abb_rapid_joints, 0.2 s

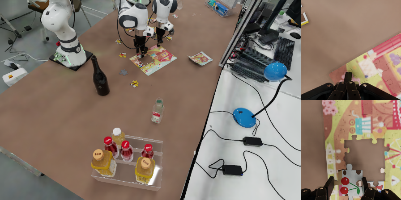R joints 23 13 10 -143 -2 157 -31, 391 -266 50, 0 1 -100, 91 -41 0, 56. L joints -55 55 3 -74 -3 128 -88, 454 -56 19, -2 1 -100, 61 -79 -2, 0. Camera 851 -1140 873, -20 53 -82, 90 44 6
T_ROB_R: MoveAbsJ [23.1,13.0,9.7,-143.1,-2.0,157.5,-30.8], vmax, fine, tool0;
T_ROB_R: g_MoveTo 55.9;
T_ROB_L: MoveAbsJ [-55.5,54.7,3.4,-74.1,-2.8,127.7,-88.3], vmax, fine, tool0;
T_ROB_L: g_MoveTo 0.0;

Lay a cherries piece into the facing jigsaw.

T_ROB_R: MoveAbsJ [23.0,18.6,9.1,-139.2,-3.8,158.5,-32.7], vmax, fine, tool0;
T_ROB_R: g_MoveTo 15.9;
T_ROB_L: MoveAbsJ [-55.4,55.8,3.4,-73.4,-2.7,128.5,-88.2], vmax, fine, tool0;
T_ROB_L: g_MoveTo 0.2;
